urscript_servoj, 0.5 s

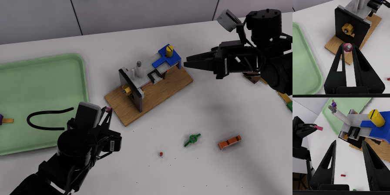R joints 12 116 -95 18 61 6, 410 -103 201, 23 93 -29, 64 -37 -67, 36. L joints -39 89 -47 -19 13 -7, 327 103 169, 81 -41 -41, -44 -90 2, 11. Camera 71 47 912, 36 -5 -93, -14 -99 0
servoj([0.2014, 2.0303, -1.6510, 0.3222, 1.0733, 0.1093]) # right
rq_move(156) # right
servoj([-0.6879, 1.5484, -0.8179, -0.3326, 0.2327, -0.1186]) # left
rq_move(225) # left

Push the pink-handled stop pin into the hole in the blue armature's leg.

servoj([0.2183, 1.9959, -1.6384, 0.3420, 1.0925, 0.3534]) # right
rq_move(160) # right
servoj([-0.7487, 1.5708, -0.8736, -0.4776, 0.1121, -0.0096]) # left
rq_move(255) # left
